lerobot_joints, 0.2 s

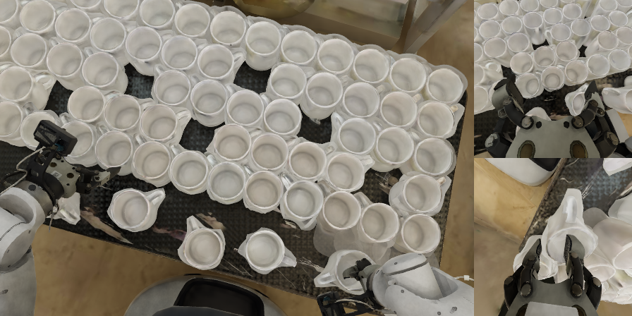R joints 37 -27 -66 -127 -64 -44 25, 237 -259 84, -8 12 -99, 82 57 0, 45. L joints 109 -81 -122 -132 51 -31 -60, 353 338 198, 78 -24 -58, -28 -96 3, 121. Camera 236 8 1144, 18 5 -98, 26 -97 0
{"right_j1.pos": 37.2, "right_j2.pos": -26.6, "right_j3.pos": -65.6, "right_j4.pos": -126.8, "right_j5.pos": -64.3, "right_j6.pos": -43.9, "right_j7.pos": 25.2, "right_grip.pos": 37, "left_j1.pos": 109.2, "left_j2.pos": -81.1, "left_j3.pos": -121.9, "left_j4.pos": -132.2, "left_j5.pos": 50.8, "left_j6.pos": -30.6, "left_j7.pos": -60.1, "left_grip.pos": 100}

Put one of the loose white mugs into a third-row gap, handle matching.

{"right_j1.pos": 37.2, "right_j2.pos": -26.6, "right_j3.pos": -65.6, "right_j4.pos": -126.8, "right_j5.pos": -64.3, "right_j6.pos": -43.9, "right_j7.pos": 25.2, "right_grip.pos": 32, "left_j1.pos": 109.2, "left_j2.pos": -81.1, "left_j3.pos": -121.9, "left_j4.pos": -132.2, "left_j5.pos": 50.8, "left_j6.pos": -30.6, "left_j7.pos": -60.1, "left_grip.pos": 100}
